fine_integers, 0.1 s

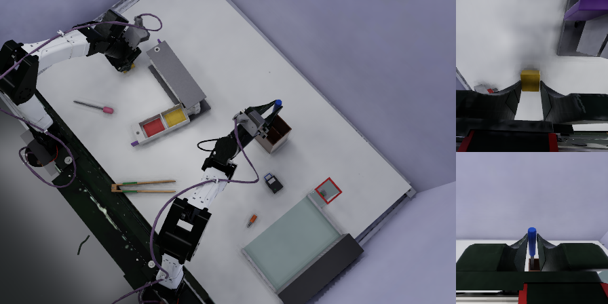R 562 -134 239, 96 2 26, 2 -100 0, 18. L 350 358 28, 38 -3 -92, -8 -100 0, 40. Camera 199 -348 1356, 15 18 -97, 75 -66 0
56165,-13376,23882,-18972,-134,-24803,1792,34977,35764,2757,30686,-1174,6074,3994

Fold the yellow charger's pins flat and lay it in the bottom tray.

56166,-13399,23454,-18978,-172,-24824,0,34469,33596,7188,30629,-1399,5862,2039
